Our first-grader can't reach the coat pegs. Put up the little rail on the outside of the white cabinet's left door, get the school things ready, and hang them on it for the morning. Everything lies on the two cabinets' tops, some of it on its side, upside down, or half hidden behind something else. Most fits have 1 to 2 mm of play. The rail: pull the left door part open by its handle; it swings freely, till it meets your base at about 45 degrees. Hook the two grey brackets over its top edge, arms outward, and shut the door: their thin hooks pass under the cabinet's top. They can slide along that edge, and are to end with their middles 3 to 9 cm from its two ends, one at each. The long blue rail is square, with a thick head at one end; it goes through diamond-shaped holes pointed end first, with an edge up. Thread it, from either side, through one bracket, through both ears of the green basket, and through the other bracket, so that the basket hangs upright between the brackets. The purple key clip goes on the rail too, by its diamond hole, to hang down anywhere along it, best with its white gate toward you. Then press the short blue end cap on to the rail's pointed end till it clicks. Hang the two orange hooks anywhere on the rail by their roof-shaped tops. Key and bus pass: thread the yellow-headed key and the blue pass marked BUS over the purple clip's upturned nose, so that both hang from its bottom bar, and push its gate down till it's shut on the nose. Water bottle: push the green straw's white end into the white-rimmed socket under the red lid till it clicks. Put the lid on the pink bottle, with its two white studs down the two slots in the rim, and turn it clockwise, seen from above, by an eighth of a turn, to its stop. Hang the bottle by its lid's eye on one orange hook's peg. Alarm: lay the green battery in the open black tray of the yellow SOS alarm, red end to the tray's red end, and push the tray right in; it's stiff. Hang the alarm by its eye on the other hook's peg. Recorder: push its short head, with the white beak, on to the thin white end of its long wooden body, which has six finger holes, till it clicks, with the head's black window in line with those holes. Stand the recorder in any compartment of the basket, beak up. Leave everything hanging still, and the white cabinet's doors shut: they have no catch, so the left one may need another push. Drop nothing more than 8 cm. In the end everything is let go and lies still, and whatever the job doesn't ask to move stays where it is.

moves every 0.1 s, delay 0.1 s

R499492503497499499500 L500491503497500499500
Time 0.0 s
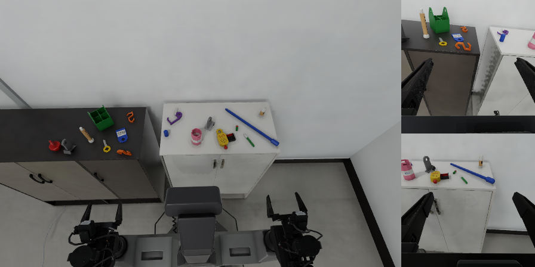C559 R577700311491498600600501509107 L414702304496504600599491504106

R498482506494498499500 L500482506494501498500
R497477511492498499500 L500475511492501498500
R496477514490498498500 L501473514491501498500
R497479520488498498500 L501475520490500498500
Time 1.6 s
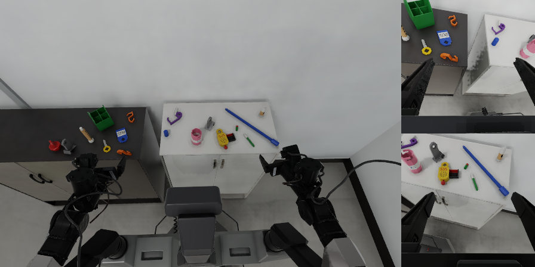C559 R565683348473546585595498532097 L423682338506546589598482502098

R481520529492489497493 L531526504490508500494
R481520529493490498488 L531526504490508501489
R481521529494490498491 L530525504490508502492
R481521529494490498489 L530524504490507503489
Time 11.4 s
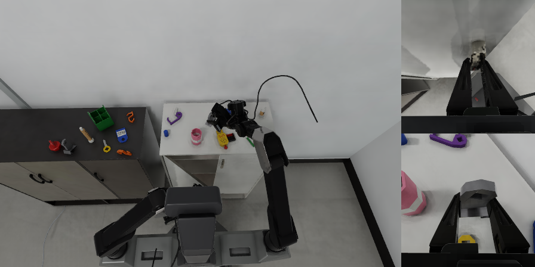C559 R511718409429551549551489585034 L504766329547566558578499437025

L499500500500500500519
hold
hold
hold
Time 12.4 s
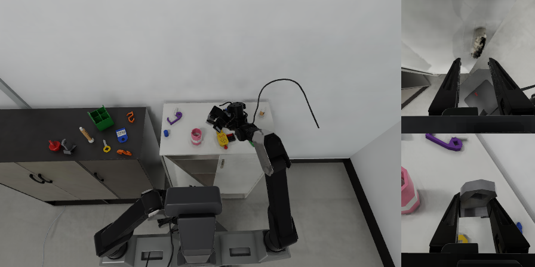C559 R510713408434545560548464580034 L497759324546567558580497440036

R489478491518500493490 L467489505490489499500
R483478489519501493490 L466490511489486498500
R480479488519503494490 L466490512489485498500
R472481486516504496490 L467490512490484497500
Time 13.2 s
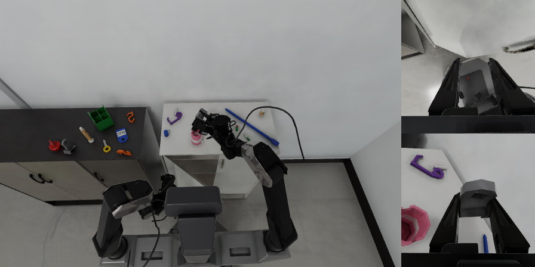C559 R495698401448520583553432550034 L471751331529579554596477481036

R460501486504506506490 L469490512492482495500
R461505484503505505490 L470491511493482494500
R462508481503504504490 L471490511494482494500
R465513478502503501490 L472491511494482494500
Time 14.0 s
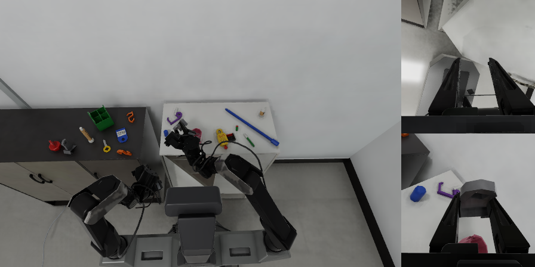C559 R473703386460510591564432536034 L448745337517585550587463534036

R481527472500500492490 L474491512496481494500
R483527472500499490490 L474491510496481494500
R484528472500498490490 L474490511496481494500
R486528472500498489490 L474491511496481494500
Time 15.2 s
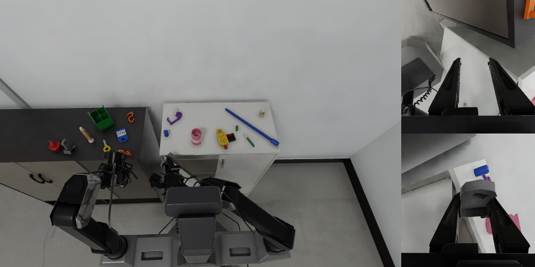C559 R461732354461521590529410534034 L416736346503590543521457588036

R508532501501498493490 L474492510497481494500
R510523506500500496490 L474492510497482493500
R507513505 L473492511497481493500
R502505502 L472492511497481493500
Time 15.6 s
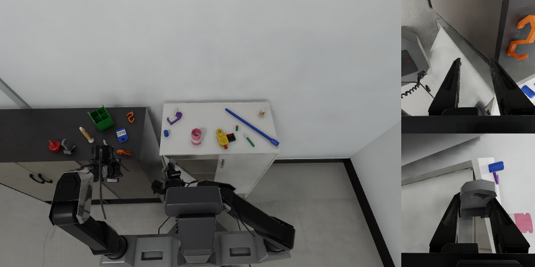C559 R463739355461522589524409533034 L406733349501592540493460592036

L472493511498482492500
L471492511498481492500
L471492511497481493500
L471492511498482492500
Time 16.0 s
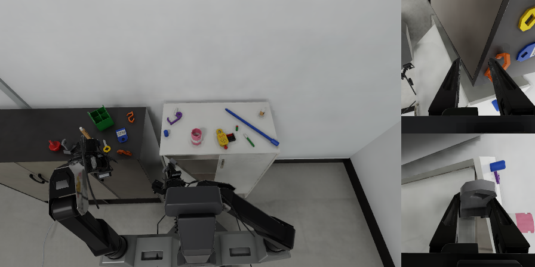C559 R463739355461522589525409533034 L396730352501593538469464588036

L471492512498482492500
L470492511498481492500
L470491512499482492500
L468491512499482492500
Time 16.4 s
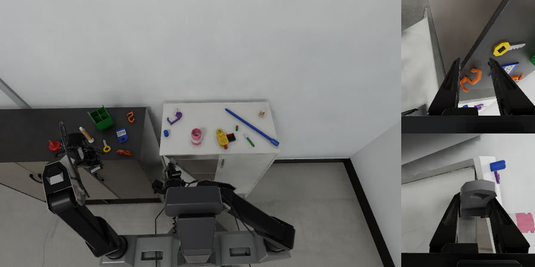C559 R463739355461522589525409533034 L383727356503593536441472576036

L468492512499482492500
L467492512500482491500
L467491512500482491500
L465491512500482492500
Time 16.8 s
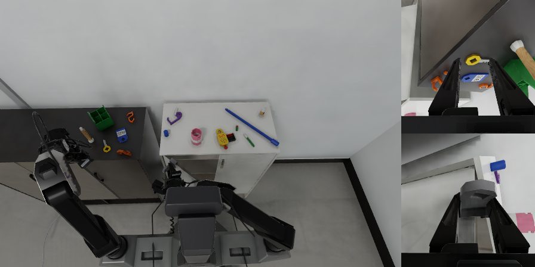C559 R463739355461522589525409533034 L371723360505593537421481558036

L466491513501482492500
L466491513501483492500
L466491513502484492500
L465491513503484492500
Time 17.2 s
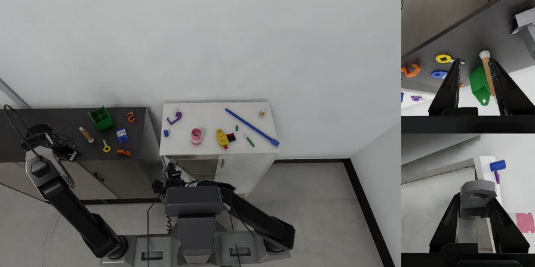C559 R463739355461522589524409533034 L358719364506591540408490538036

L466491512503484493500
L478495508502490496500
L482496507502493497500
L483496507502492496500
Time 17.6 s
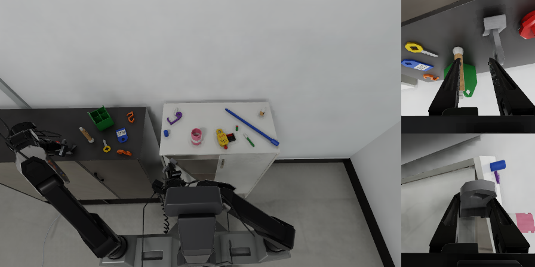C559 R463739355461522589524409533034 L350717366506590544403494525036

L480496508503492496500
L486498506502494497500
L490502506501496498500
L494504506501497499500
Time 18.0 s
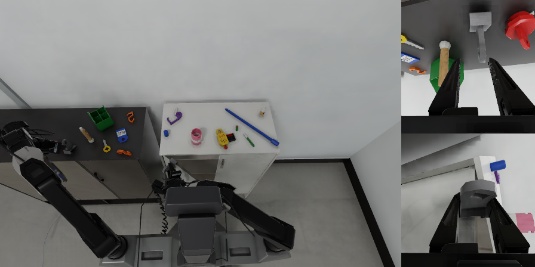C559 R463739355461522589524409533034 L344716369505588547401497516036

L495506506
L496506506501498499500
L496506506
L495505506501498499500
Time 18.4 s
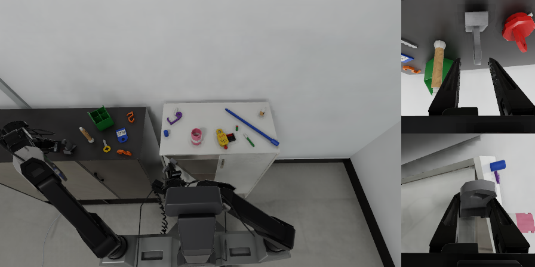C559 R463739355461522589524409533034 L342718370505588548401498514036

L496504505
L498503503
L498501502
hold
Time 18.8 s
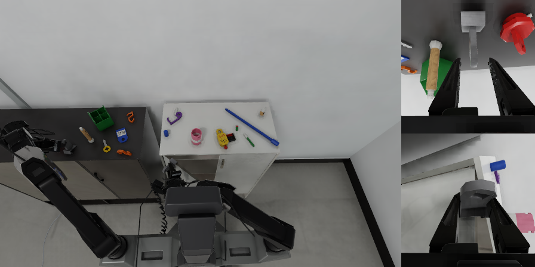C559 R463739355461522589524409533034 L341719371505587548401498512036

hold
hold
hold
hold
hold
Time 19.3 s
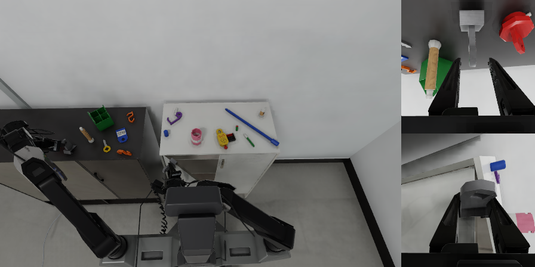C559 R463739355461522589524409533034 L341719372505587549401498512036

hold
R502503502500499500490
R504506504500498501490
R505510504 L502512505500498500494
R505514502 L504524510499497499494
R502514500 L505526510
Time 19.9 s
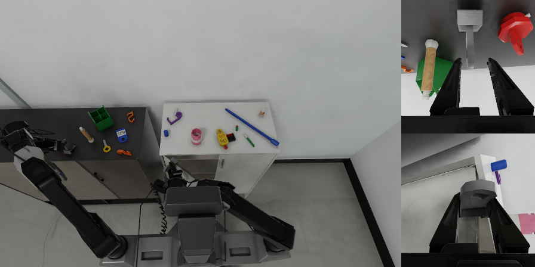C559 R464741357459521589526409533034 L340723373504587549400499509031

R501514500 L505521510
R501514500 L503516509
R501514500 L503515508
R501510500 L503510505499501501470
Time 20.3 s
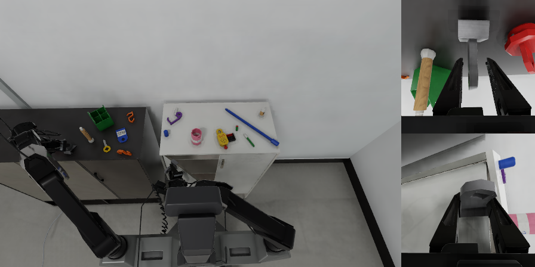C559 R464745356459521589526409533034 L341730377504587549400500509024

R501507501 L502505502499500501470
R501507500 L501501501500500500483
R502507500 L501501501500501500492
R502507500 L501501501500501500492
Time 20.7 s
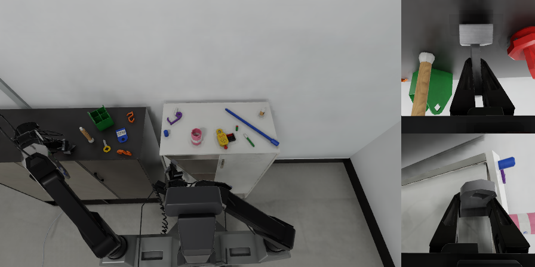C559 R464745357459520589527409533034 L341730377504588548400500509009

R502506500 L501501500500500501492
R502506500 L501492499
R501505499 L501484499
R501505499 L500480499
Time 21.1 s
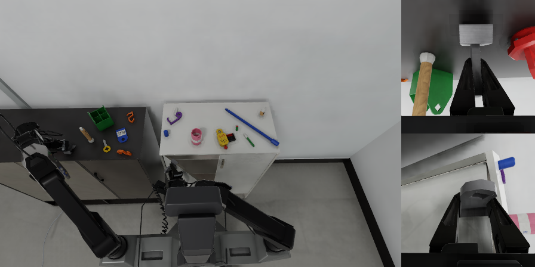C559 R464745357459520589527409533034 L342728376504588548400500509009

R501505499 L499485501
R501505499 L499488500
R501504499 L500489499
R501504499 L499488500
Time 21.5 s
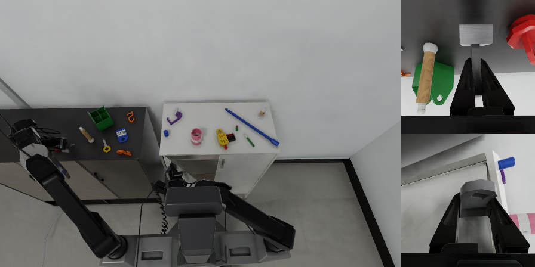C559 R464745357459520589527409533034 L342724376504588548400500509009

R501505499 L500490500
R501504499 L500490500
R501504499 L500491499
R501504499 L499491500
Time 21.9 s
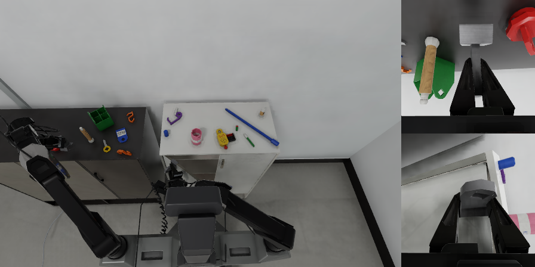C559 R464745357459520589527409533034 L343721376504588548400500509009

R501504499 L499494500
R501504499 L499497501
R501504499
R501504499
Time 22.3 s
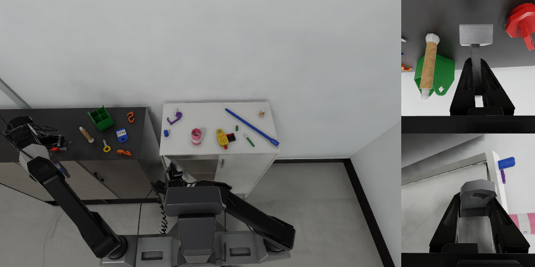C559 R464745357459520589527409533034 L343720376504588548400500509009

R501504499
R501504499
R501504499
R501504499
R500502499500500500490 L514499495498507502492
R499499499 L527499490495513504492
R500499499500500500522 L536499486494516505492
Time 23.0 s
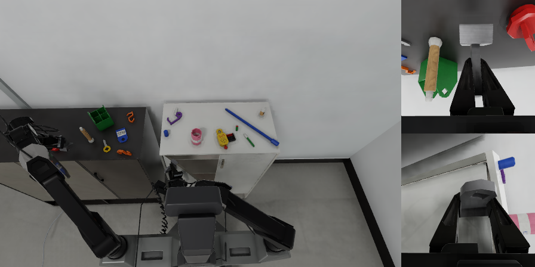C559 R464745357459520589526409533035 L348720373506590544402497520009

R500500499500500500522 L538498488496517505492
R505496487500500500518 L537500487496517505492
R508486475 L535500487496517506492
R512476475501499501500 L535500487497518506492
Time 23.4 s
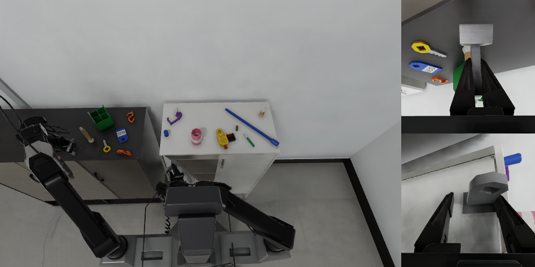C559 R467748354461523589524409534054 L360720370508592537409491541009

R512467480500497500500 L536500487498518506492
R515457493499498500500 L535500487498518507492
R517451503499499501500 L535500487499519507492
R519449507500500502500 L534500487500519506492
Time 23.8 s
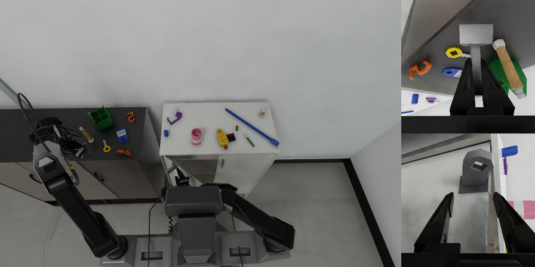C559 R474742349460530587515409538054 L373720365508594533424485563009

R522451510500500502500 L533501487500519506492
R525457509498500500500 L532501488500518507492
R529461510497500498500 L532501488500518507492
R531464510497501498500 L531501488500519506492
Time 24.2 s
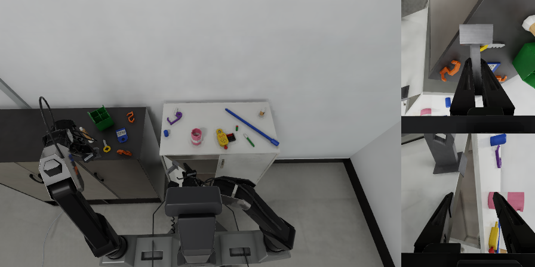C559 R484733352462538584508411544054 L386721361508595530445479581009

R533467511497502499500 L530501489501519506492
R533471511496502499496 L530502489502519506492
R535473512496502498500 L530501489502519506492
R535474512496503499500 L529501489502519506492
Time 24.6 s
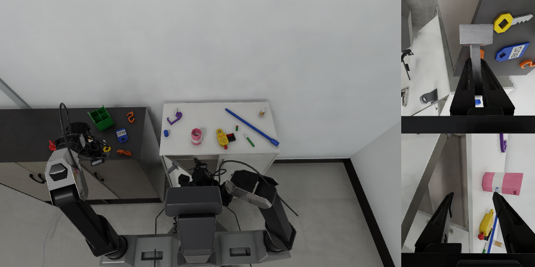C559 R499728356468551580500416554052 L398721357507595529474474593009

R534476512495503499500 L528501489502519506492
R534478512495504499500 L528502489502519506492
R534479514495505500500 L528502489502519505492
R534480514495505500500 L528502490503519505492
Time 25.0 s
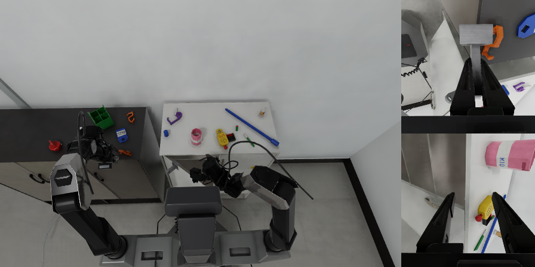C559 R511727359474562574497423563051 L408722354507595529498471596009

R534481514495505500500 L527502490503519506492
R534482514495506501495 L527502490503519506492
R534483514495507501495 L527502490503519505492
R535484514494507501500 L526503490503519505492
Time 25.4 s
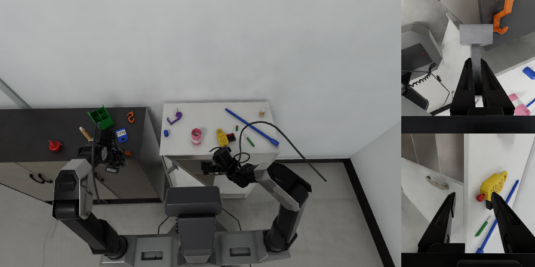C559 R527726363483574565498434575047 L419723351508595531529468590009

R534484515494507501500 L526503490503519505492
R535485516494508501500 L526503489503520504492
R534487515493509501500 L526503490504520504492
R535487515493509502500 L525503490504519505492
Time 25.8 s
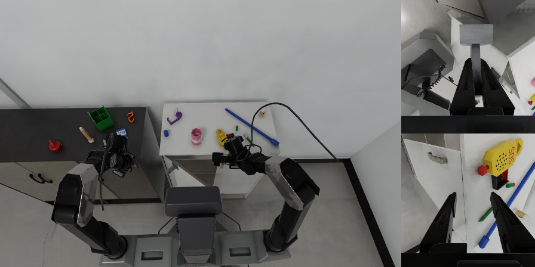C559 R540725367491584554506446584047 L429724348510594533555467577009

R535487516493509503500 L526503490504519505492
R536489516493510503500 L526503490504519504492
R536490516493510503500 L525503490504519504492
R535491515493510503500 L525504489504519505492
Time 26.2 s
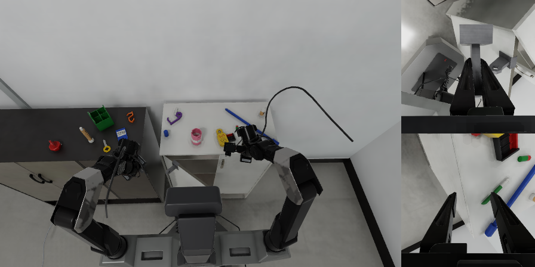C559 R552724370494590543516459590047 L437725345512593534573468561009

R536491516493511503500 L526504490504519505492
R536492516493511504500 L526505490504520504492
R536493517493511505500 L526506490504520504492
R537493516494511506500 L525507489504519505492
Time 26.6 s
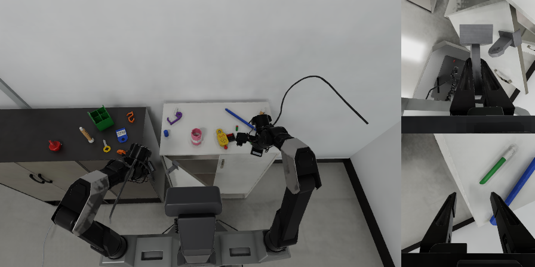C559 R567723374494596527533476591047 L449727341516592536590471534009

R538494516494511506500 L526507489504519505492
R538494516495511506500 L526507489503519504492
R538495517496511506500 L527507489504519504492
R538495516497511507500 L527507489505519505492
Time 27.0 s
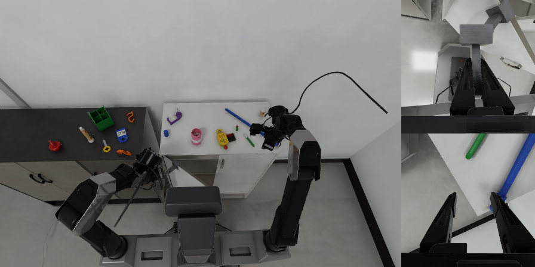C559 R579722377490598518546489588047 L458728339519591536596475510009

R538496516497511507500 L527507489505519505492
R539497516499510506500 L527507489504519504492
R539499517500510506500 L528508489505519504492
R531508516502509505500 L529507489506518504492
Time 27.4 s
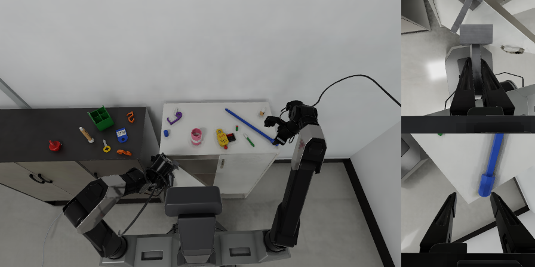C559 R592722382481597513559501581047 L468731335523590537597482483009

R523517516503507504500 L529507488506518504492
R511512510502503501500 L529507488506519504492
R504502507 L530507489506519504492
R501495506504499499500 L529508491506517504492
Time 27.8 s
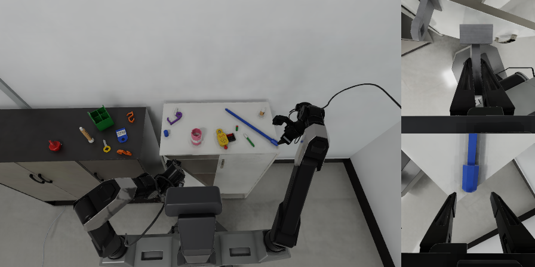C559 R597728384478597512564505577047 L481734331527588538589492454009

R500492506505499499500 L527507493506513502492
R500492507505499498500 L522506495505510502492
R501491506505499498500 L514503497503507501492
R500493505503499499500 L510504501501504500492
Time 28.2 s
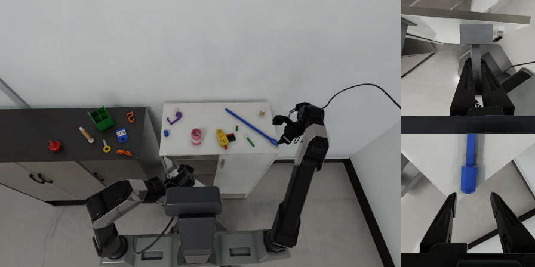C559 R597727385478597515564503577047 L488736330530587539582498443009

R500496503 L509505504
R500499502 L509505505501501500492
L508504505
L507504505501501499492
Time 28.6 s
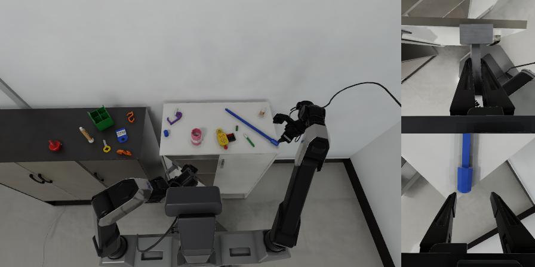C559 R598726386479596516563501577047 L490737331530587539581498442009

L507504505
L506504504501501500492
L505503503
L503502502
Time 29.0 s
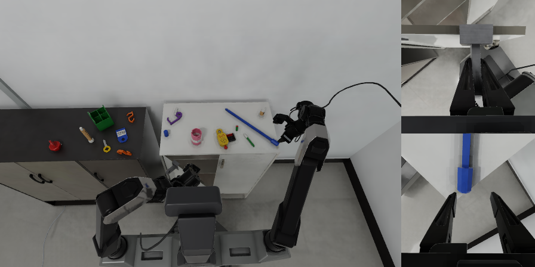C559 R598726386479596516563501577047 L492739332530587540580499441009

L502500501
hold
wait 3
L502503502499501500492
L503507504497501501492
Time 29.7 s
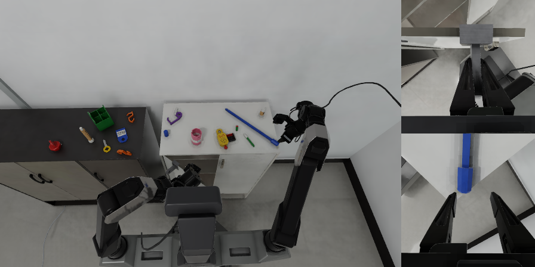C559 R598726386479596516563501577047 L493739333531587539580498440009

R494509498501503500500 L501511503
R489519497501505499500 L499512502
R487521495500504500500 L499512500
R489517497 L498513500
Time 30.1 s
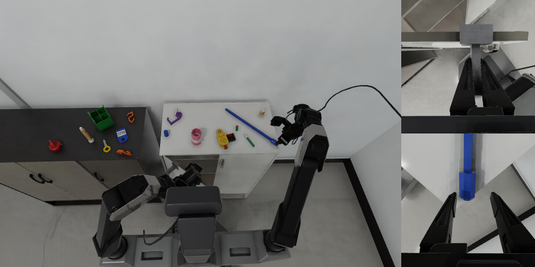C559 R595733385480597517567501574047 L494742334531587538580498440009

R493515500 L498513499
R495516501 L498513499
R497510501499501500460 L498509499
R498504500499501500460 L497505499
